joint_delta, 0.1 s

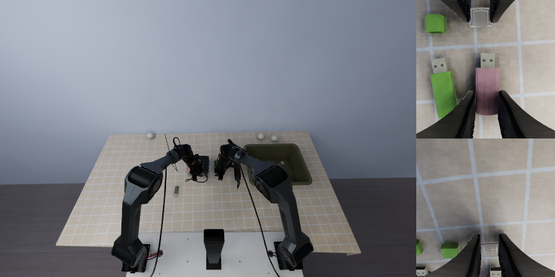R joints 30 127 -90 15 53 114, 368 -36 16, 0 22 -98, -100 5 1, 18. L joints -23 123 -85 -26 51 84, 365 48 19, -2 -35 -94, -100 5 0, 19. Camera -70 9 866, 62 0 -78, -1 -100 -1

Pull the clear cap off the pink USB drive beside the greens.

R501498507499493500482 L501501503503488497481
